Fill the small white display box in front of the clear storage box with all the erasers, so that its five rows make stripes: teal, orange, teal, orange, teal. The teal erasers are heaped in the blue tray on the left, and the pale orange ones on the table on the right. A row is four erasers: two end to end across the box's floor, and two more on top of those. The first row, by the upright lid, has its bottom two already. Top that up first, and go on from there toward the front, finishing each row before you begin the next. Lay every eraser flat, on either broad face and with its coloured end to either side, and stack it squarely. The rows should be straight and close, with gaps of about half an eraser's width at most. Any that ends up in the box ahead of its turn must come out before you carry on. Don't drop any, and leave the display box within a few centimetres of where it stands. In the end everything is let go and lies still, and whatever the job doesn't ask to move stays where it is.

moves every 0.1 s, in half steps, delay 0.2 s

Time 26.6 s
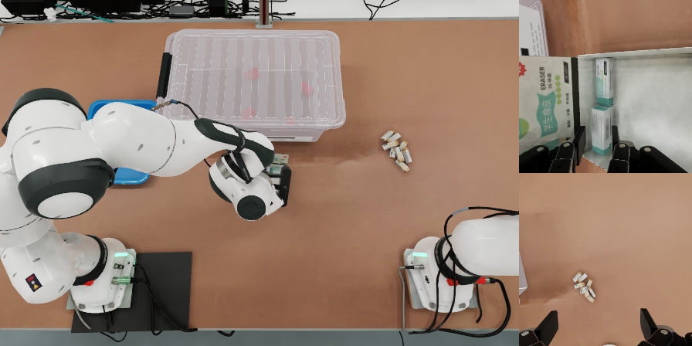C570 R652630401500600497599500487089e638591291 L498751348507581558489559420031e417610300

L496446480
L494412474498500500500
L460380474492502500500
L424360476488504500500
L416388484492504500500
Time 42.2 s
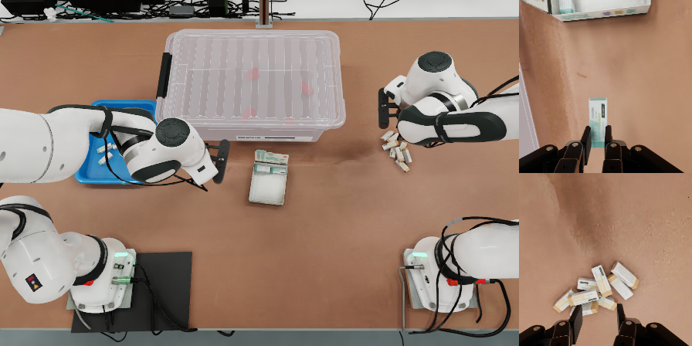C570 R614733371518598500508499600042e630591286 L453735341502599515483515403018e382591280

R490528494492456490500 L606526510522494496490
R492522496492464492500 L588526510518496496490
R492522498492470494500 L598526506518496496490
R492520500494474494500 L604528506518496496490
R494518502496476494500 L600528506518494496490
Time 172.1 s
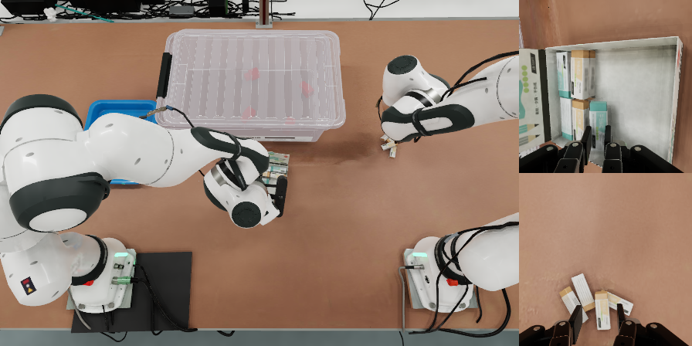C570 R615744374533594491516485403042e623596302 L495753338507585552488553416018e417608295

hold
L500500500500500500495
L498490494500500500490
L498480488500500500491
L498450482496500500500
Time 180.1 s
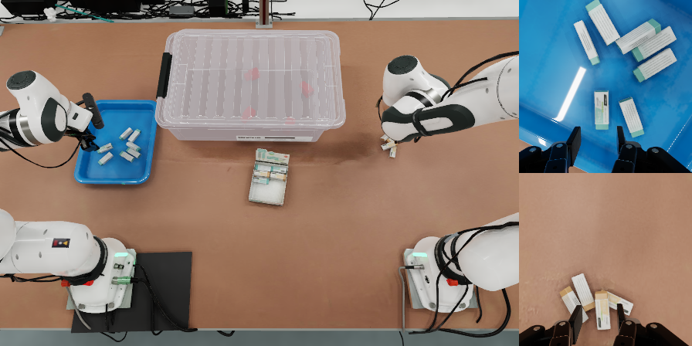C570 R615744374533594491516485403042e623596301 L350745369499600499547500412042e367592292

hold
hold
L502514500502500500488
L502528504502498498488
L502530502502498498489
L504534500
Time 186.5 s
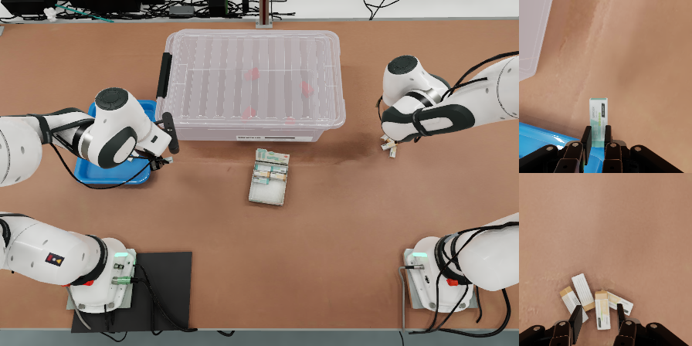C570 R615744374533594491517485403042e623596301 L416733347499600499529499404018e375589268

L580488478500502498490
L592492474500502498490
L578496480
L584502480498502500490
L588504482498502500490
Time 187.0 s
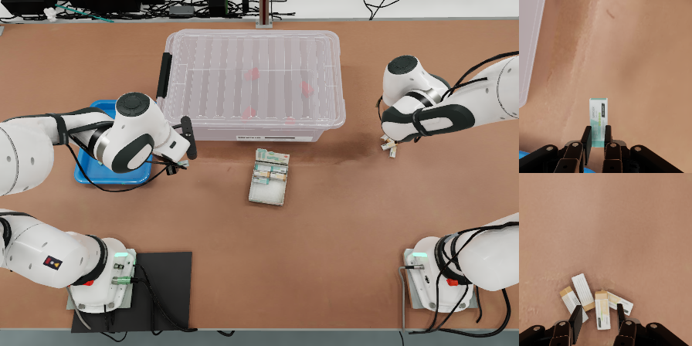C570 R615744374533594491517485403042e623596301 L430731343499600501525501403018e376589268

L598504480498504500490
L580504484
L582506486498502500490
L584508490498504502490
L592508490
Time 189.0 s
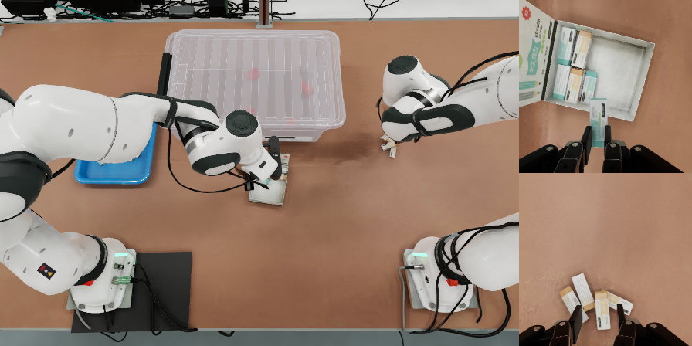C570 R615744374533594491517485403042e623596301 L489736333500600500507500400018e400599296

L570518500542510496490
L564518500542510494490
L548514502530506494490
L542514506530508494490
L536512512530508494490
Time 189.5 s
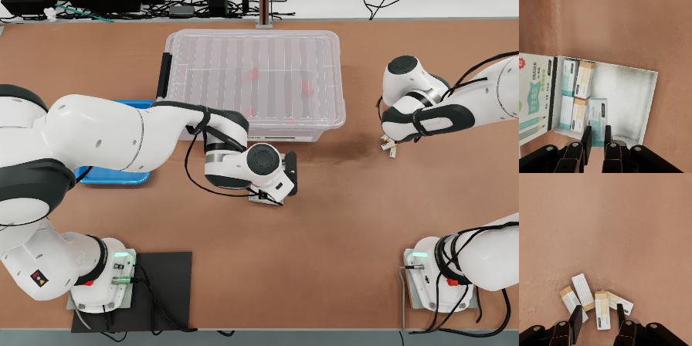C570 R615744374533594491517485403042e623596301 L499739332500598521500521402018e408602296

L532512512528506492490
L532512504526506492490
L530514502528506494490
L528514504530506494490
L524516504528506496490
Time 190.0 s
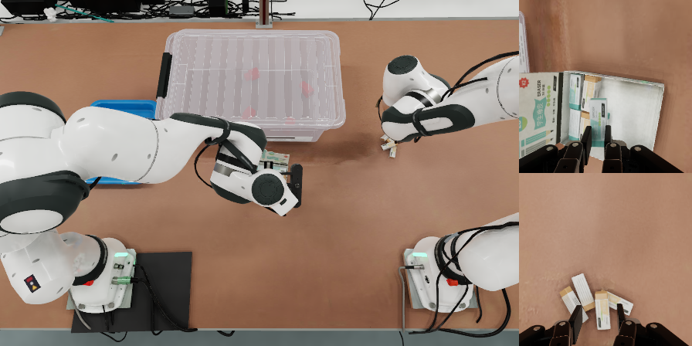C570 R615744374533594491517485403042e623596301 L503741333503593538496538407018e412604294

L518516506526504496490
L514512506520502496490
L512506508512500496490
L510500508508500496490e506506502
L510496510506500496490
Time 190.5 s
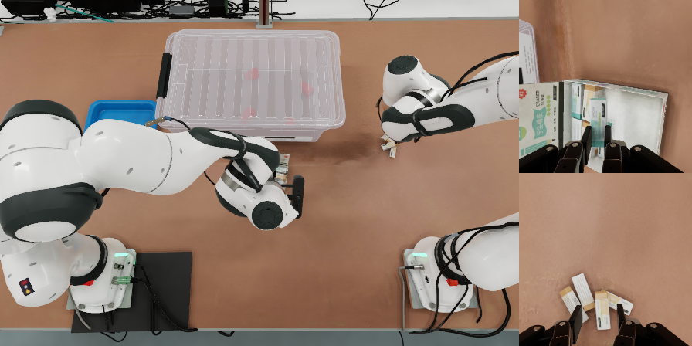C570 R615744374533594491517485403042e623596301 L506744332505587550493550414018e417606292

L508496508506500496490
L508498504
L506500500
L504500498
hold
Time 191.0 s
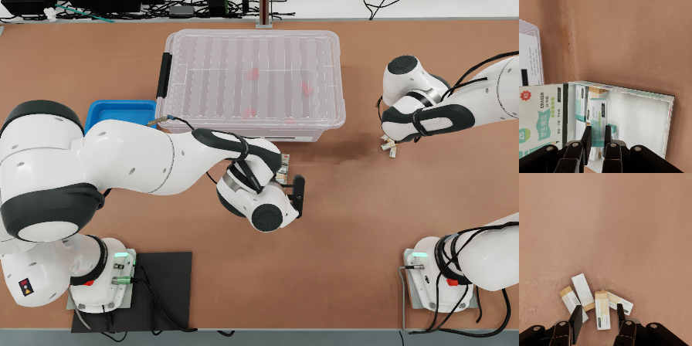C570 R615744374533594491517485403042e623596301 L506744334506585552494552415018e417607292

hold
hold
hold
hold
hold
hold
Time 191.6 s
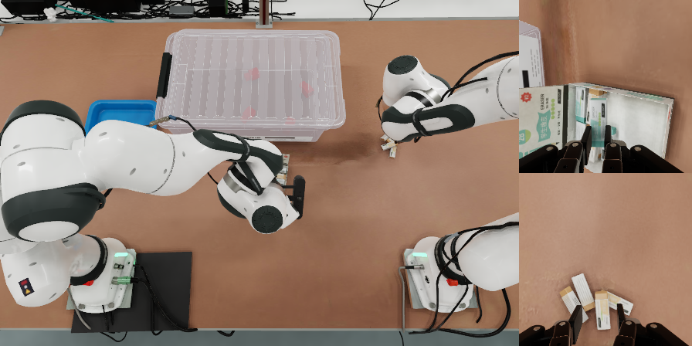C570 R615744374533594491517485403042e623596301 L507744334507585553494553415018e418607292

hold
L500506500
L500512504
L502518506
L504520506500502502490
L506522506500504502490
L508522506500506502490
L508520506500508502490
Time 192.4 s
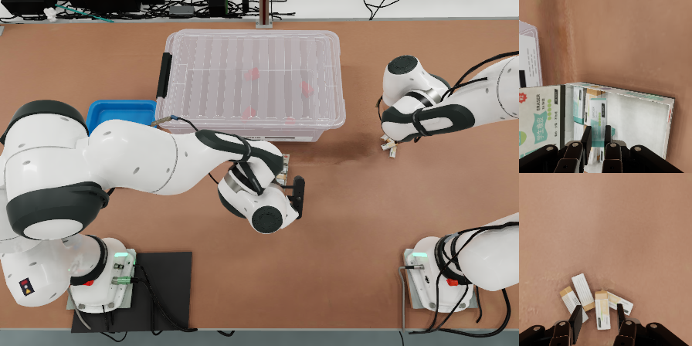C570 R615744374533594491516485403042e623596301 L507746334506585553493553416018e419608293

L508520508500510502490
L508518506498510502490
L508518504498508502490
L506514502498508502490
L506510502498506502490
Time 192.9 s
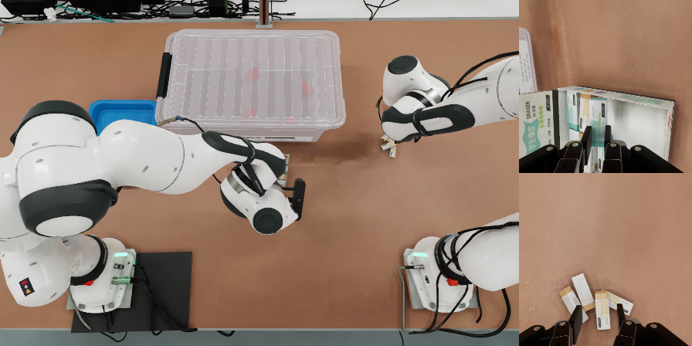C570 R615744374533594491516485403042e623596301 L507749335507584554489554416018e421610294

L506506502498506500490
L506502502498506500490
L504500502
hold
hold
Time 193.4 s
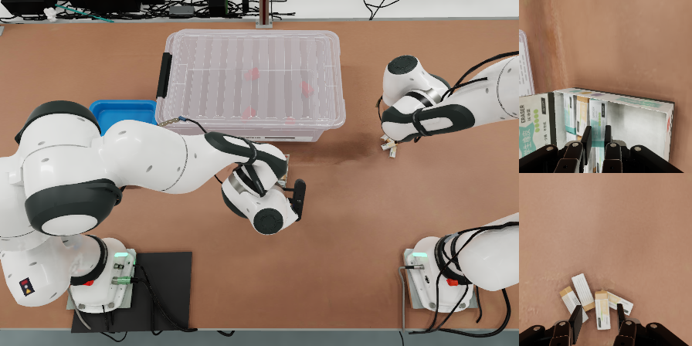C570 R615744374533594491516485403042e623596301 L508751335507584554488554417018e422611295

hold
hold
L500500496
L500500494
L502502496500496498490
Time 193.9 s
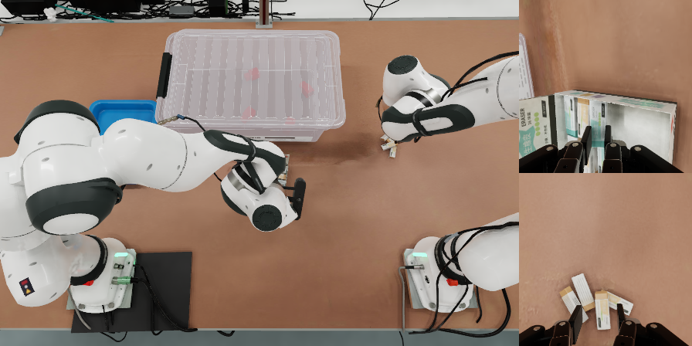C570 R615744374533594491516485403042e623596301 L508751336508585552487553416018e422611295

L504504498498492494490
L504508502498494494490
L504512502498498496490
L502516504
L500518502500502500490
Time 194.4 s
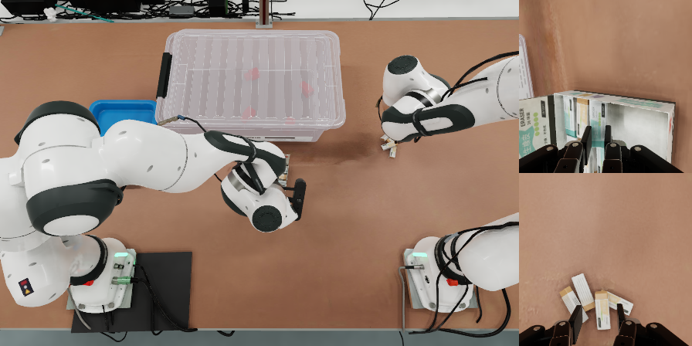C570 R615744374533594491516485403042e623596301 L509751335508585552487553416018e422611294

L500516502
L502512502
L504506502
L504502504
L506502504
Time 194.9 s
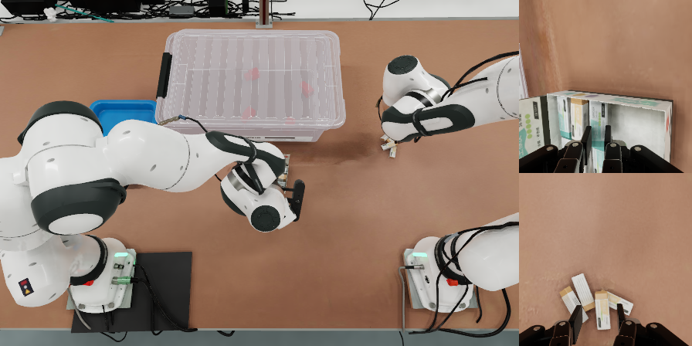C570 R615744374533594491516485403042e623596301 L508753335509585552485553416018e423612295

L504502504
L504502502
L502504502
hold
hold
hold
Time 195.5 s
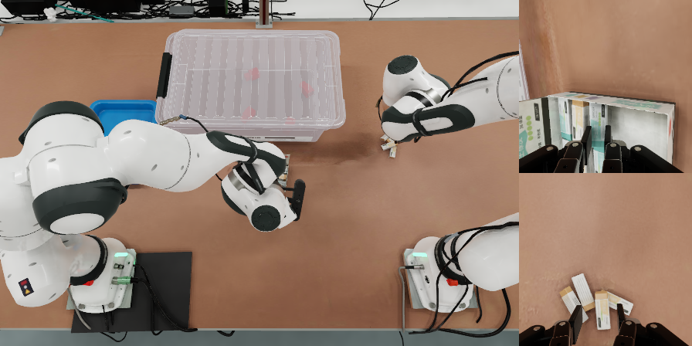C570 R615744374533594491516485403042e623596301 L509753336509585552485553416018e423612295

hold
hold
hold
L500498500500500500514
hold
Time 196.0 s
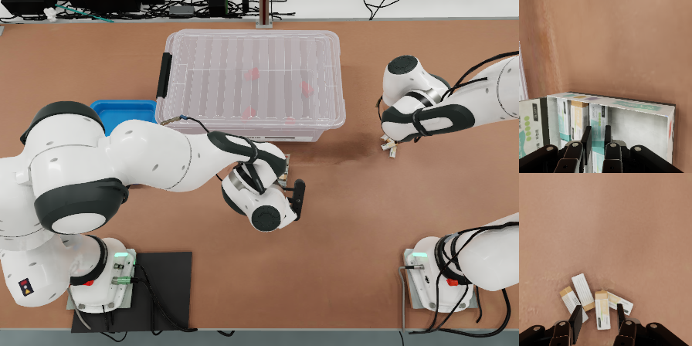C570 R615744374533594491516485403042e623596301 L509754336509585552486553416018e423612295

hold
L500498500500500500495
L496490492500500500490
L494480486500500500491
L488446480
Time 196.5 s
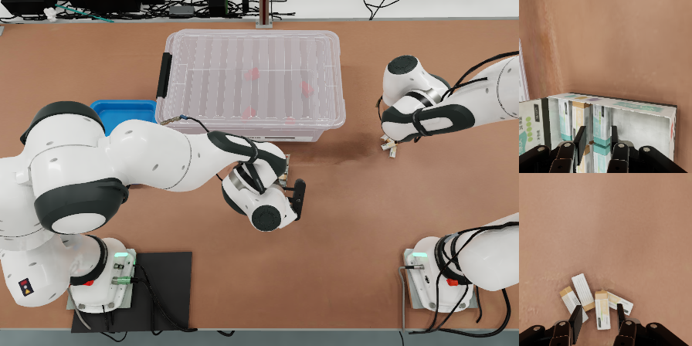C570 R615744374533594491516485403042e623596301 L509754336509585552486553416026e423612295

L480412474498500500500
L448408476492496502500
L412414484486496504500
L384434494484494506500
L368458497478492504500
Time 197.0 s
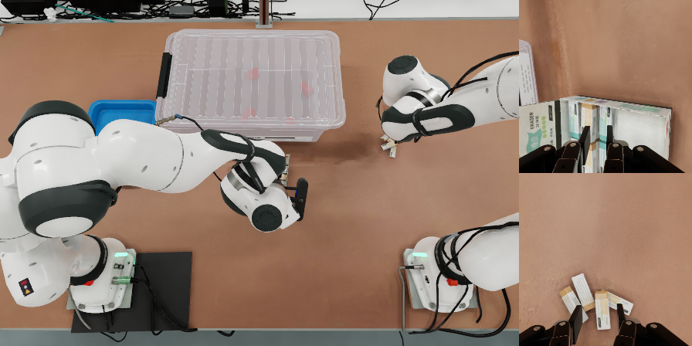C570 R615744374533594491516485403042e623596301 L510746334511585551488552415022e419609293

L364474497476490504500
L366484495474490504500
L394486492480492502500
L398486492480492502500
L396484490480492502500
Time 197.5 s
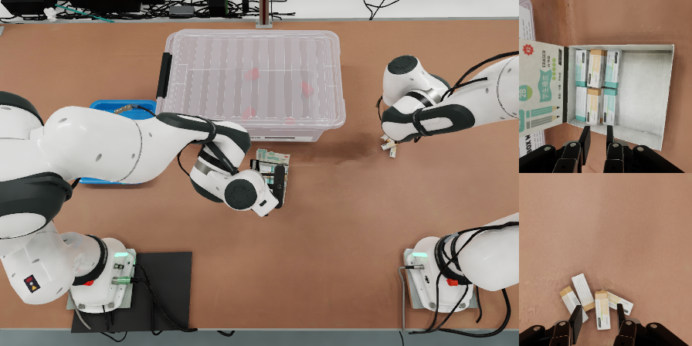C570 R615744374533594491516485403042e623596301 L492741336507591540493541409022e406600292

L388484492476490502500
L402482494482492502500
L398482496482492502520
L396482494482492502520
L388484492480492502519
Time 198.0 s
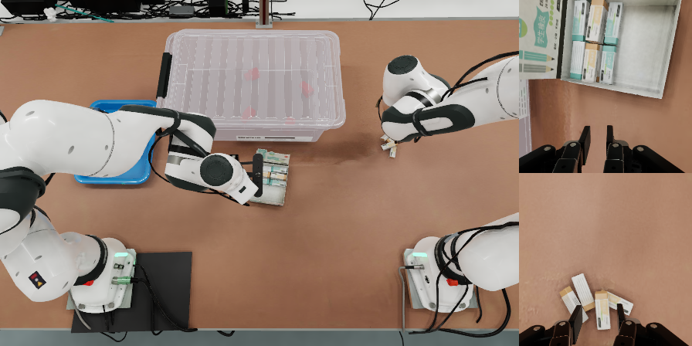C570 R615744374533594491516485403042e623596301 L476742337505596528500528404023e397596290

L406484492484494502505
L402484494484492502500
L398484494482490502500
L390484496480490502500
L402486496484492502500
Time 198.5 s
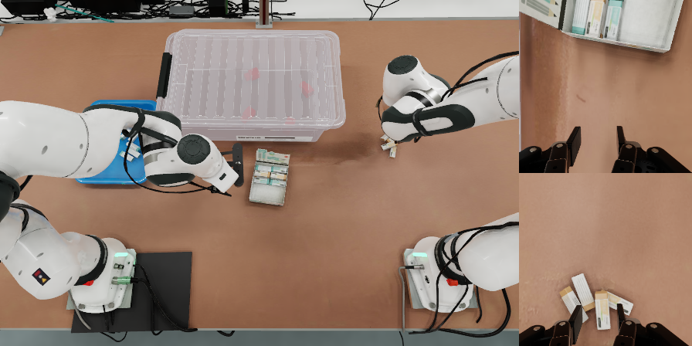C570 R615744374533594491516485403042e623596301 L462741338502599517506517402042e390593286

L396484496484492504500
L394484494484492504500
L386484494480490506500
L404484492484492504500
L402484492488492502500
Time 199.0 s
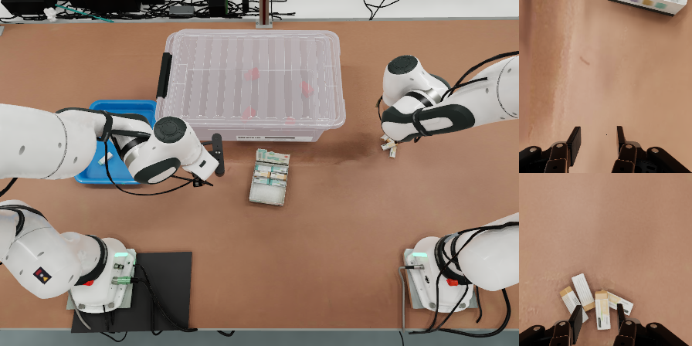C570 R615744374533594491516485403042e623596301 L447741340501600506513506401042e384591283

L402486490492492500500
L392486488494490500500
L408486486494492500500
L406486486496492500500
L404484488496492500500
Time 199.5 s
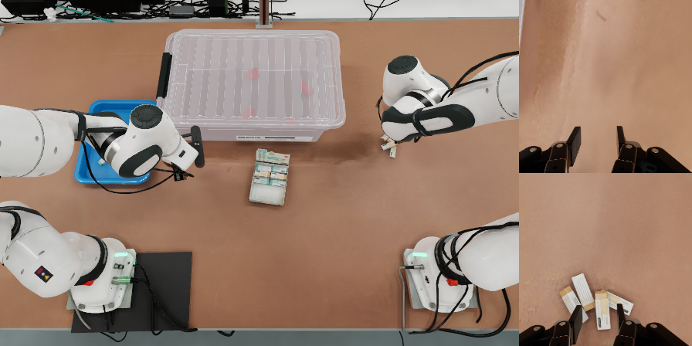C570 R615744374533594491516485403042e623596301 L431741343499600502520502402042e379590280

L394486490496490500500
L408486490496492500500
L404486492498494500500
L402486492498494500500e464498440
L394486494498492498500e466500440
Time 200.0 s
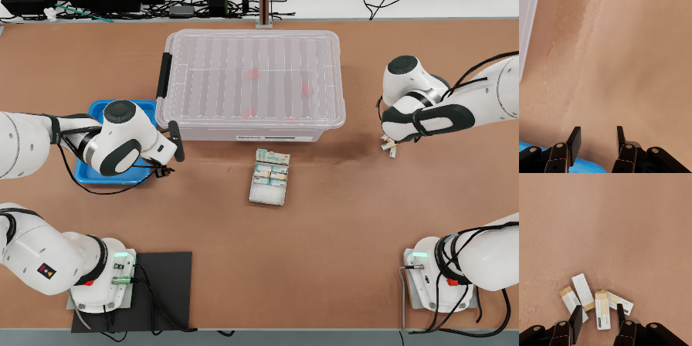C570 R615744374533594491516485403042e623596301 L416741345500600501528501404042e373589276

L410488492498494498500
L412488492498494498500
L414488494498492498500
L404488498498492498500
L420490494498494500500
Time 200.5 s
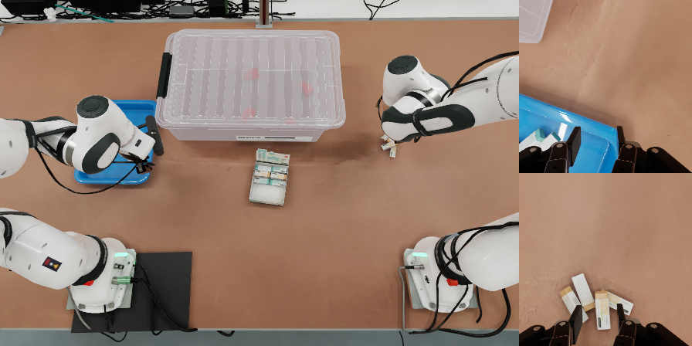C570 R615744374533594491516485403042e623596301 L400740348500600501535501406042e370589272

L416490496498494498500
L416490498498492498500
L418490498496492498500
L418490502498490498500
L424488508498488498500
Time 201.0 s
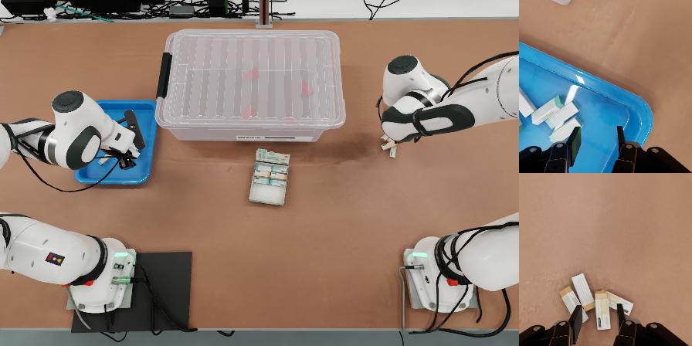C570 R615744374533594491516485403042e623596301 L386740352500600501542501409042e368589272

L424490514498486498500
L422492518496484498500
L424498516496484498500
L426506514494482498500
L434512510492482500500
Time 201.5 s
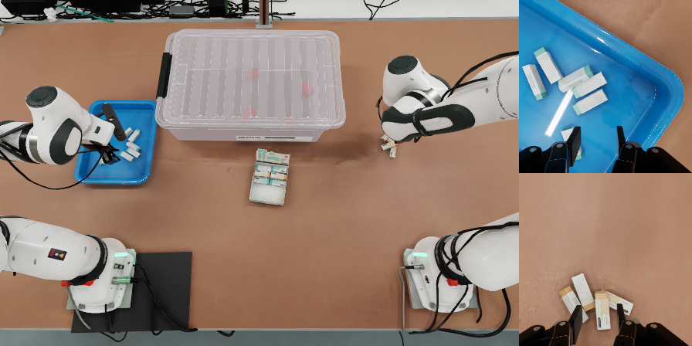C570 R615744374533594491516485403042e623596301 L372739356502600502552501415042e366589272

L442516510492484500500
L462516504492488500500
L470518504494488498500
L474518502494486498500
L480516502496486496500
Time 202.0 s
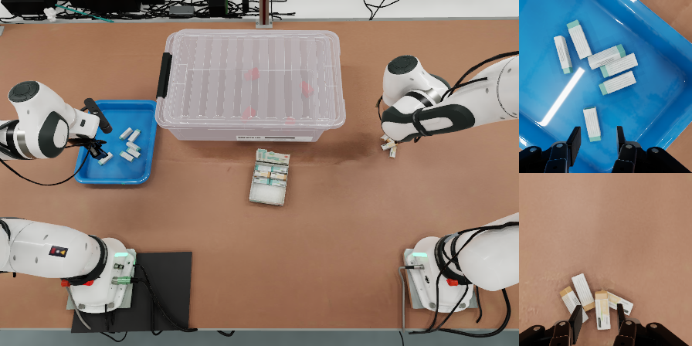C570 R615744374533594491516485403042e623596301 L361739359501600502561501421042e365590275

L482518502496484496500
L486518502496484496500
L486520500496484496500
L490522500498486496500
L492524498498488498500
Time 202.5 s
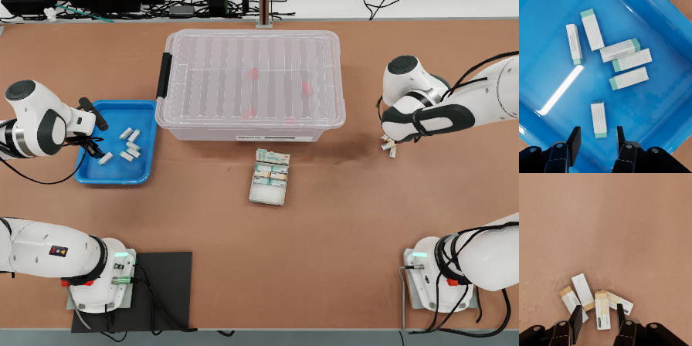C570 R615744374533594491516485403042e623596301 L357741360502600501567499426042e365590279

L494522498498490498500
L498518496496494498500
L500512496498496498500
L500508496
L502506496
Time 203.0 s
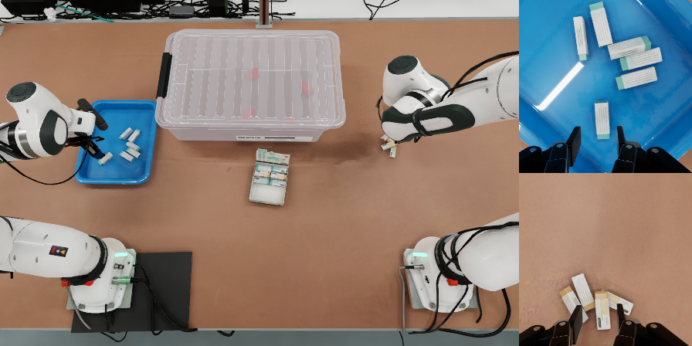C570 R615744374533594491516485403042e623596301 L356744360502600500571499429042e366590283

L502506496
L502504496
L502504496
L502502498
hold
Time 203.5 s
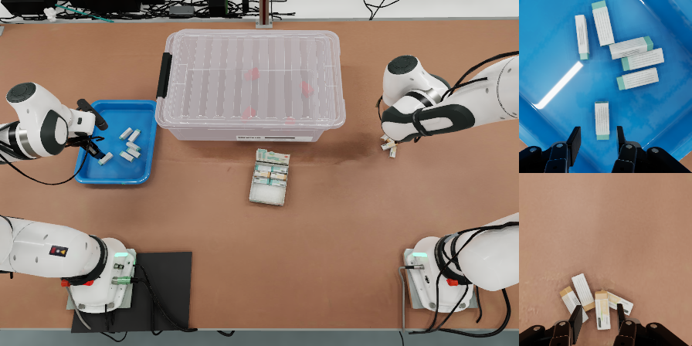C570 R615744374533594491516485403042e623596301 L356745360502600500572498431042e366591284

hold
hold
hold
hold
hold
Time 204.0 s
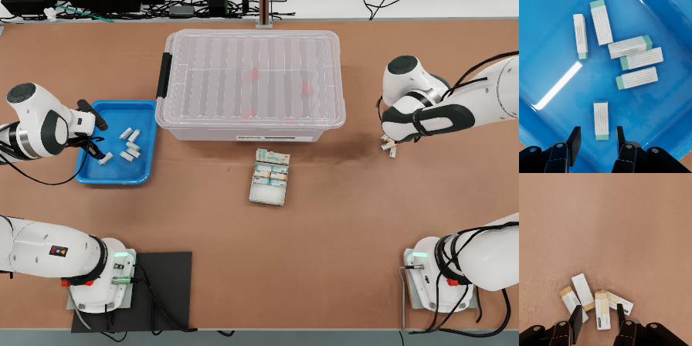C570 R615744374533594491516485403042e623596301 L356745360503600500572498430042e366591285

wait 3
L498514500500498500500
L498528502500496502500
L498536502
L498542500500496506500
L500540500498498506500
L500534500498496504500
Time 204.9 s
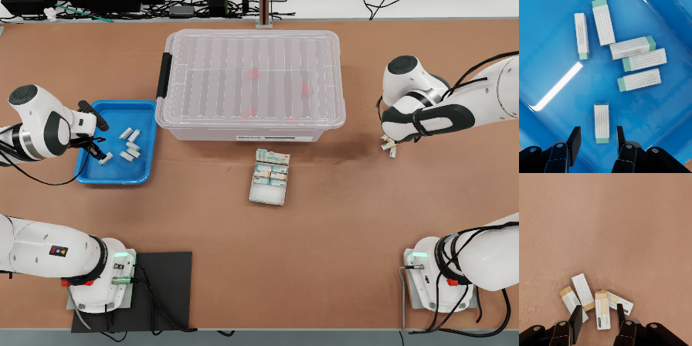C570 R615744374533594491516485403042e623596301 L356747360502600501573499431042e366591287

L502526502
L504522504500496504500
L504518504
L506518504
L506516500498496502500
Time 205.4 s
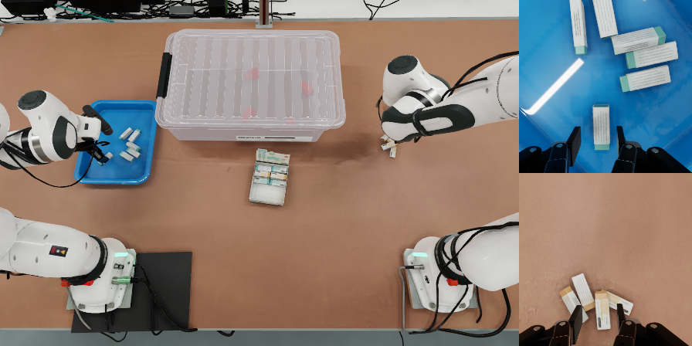C570 R615744374533594491516485403042e623596301 L355753360500600500573500432042e368593294

L508516498
L506512500
L506508502
L506504504
L506502504
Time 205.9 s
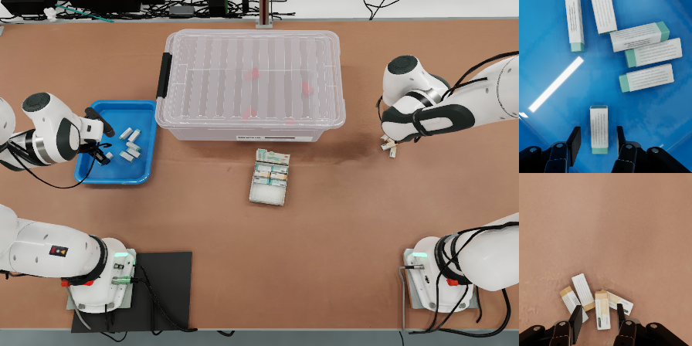C570 R615744374533594491516485403042e623596301 L355755359500600499573499432042e369594297

L506500504
L506502502
L504502502
hold
hold
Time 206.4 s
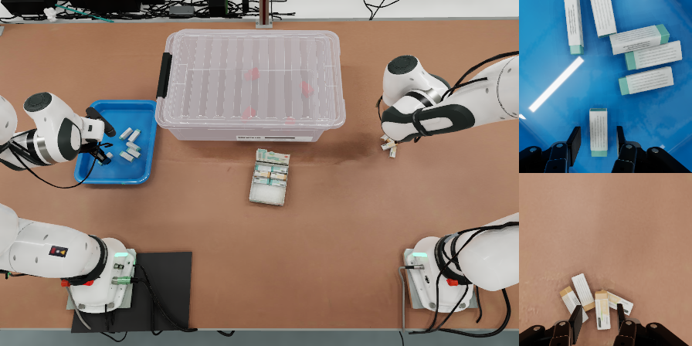C570 R615744374533594491516485403042e623596301 L356756360500600499574500432042e369594298

hold
L496498500
L496498500
hold
hold
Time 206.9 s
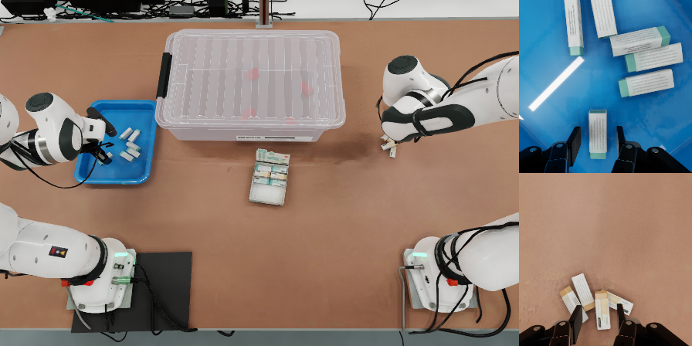C570 R615744374533594491516485403042e623596301 L356756360499600499574500433042e369594298

hold
hold
L500500498500500500460
L500500498500500500460
L500500498500500500461
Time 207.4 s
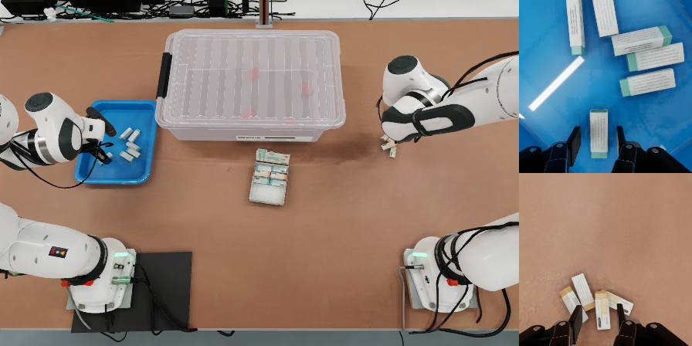C570 R615744374533594491516485403042e623596301 L356756360499600499574500433041e369594298

L500498498500500500478
L500500498500500500482
L500500498500500500482
L502474498500500500482
L502450498
L526412494
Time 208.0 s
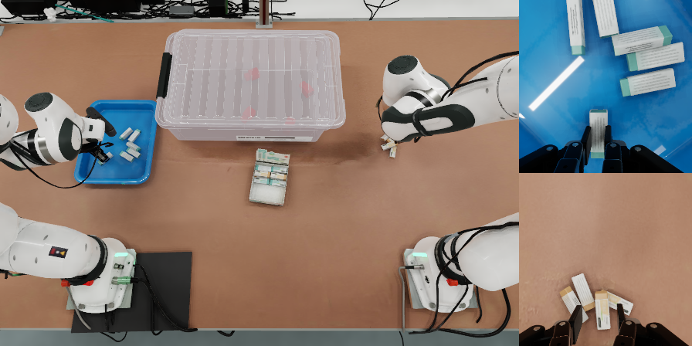C570 R615744374533594491516485403042e623596301 L356756360499600499574500433018e369594297

L552378490
L578386484
L594406478
L602436468
L580464464
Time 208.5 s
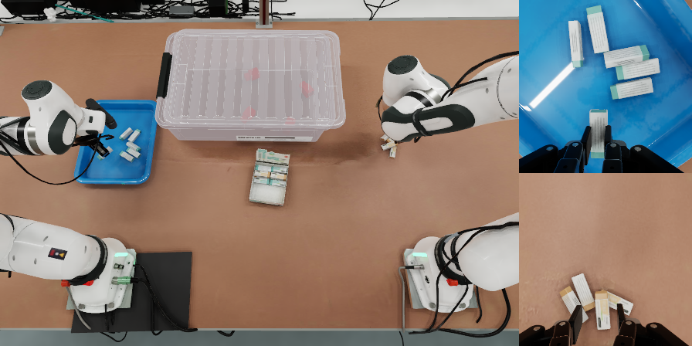C570 R615744374533594491516485403042e623596301 L362744361499600498575500434018e367591285

L576476464
L576478468
L586476470
L572474474
L576472472
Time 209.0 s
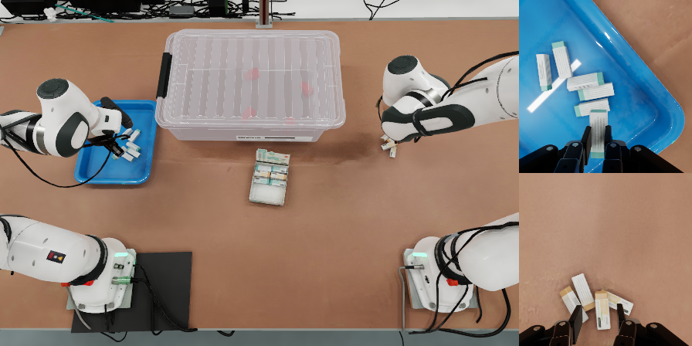C570 R615744374533594491516485403042e623596301 L378739358499600499574500433018e367589275

L580470470
L588470468
L574472472
L576472472500500498490
L578472474
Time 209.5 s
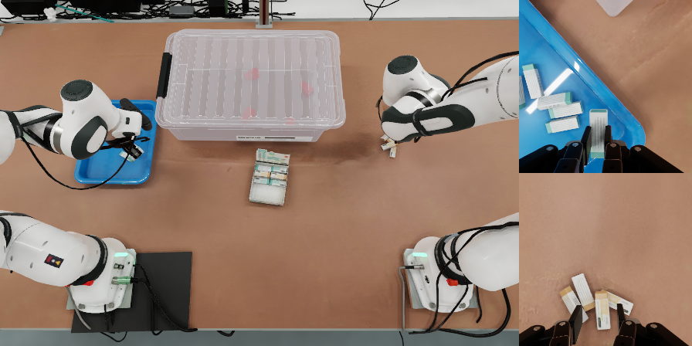C570 R615744374533594491516485403042e623596301 L393737355499600499574500433018e369589273

L588472474500502498490
L572474478
L576474480500506500490
L578476480498508500490
L588476478498510502490
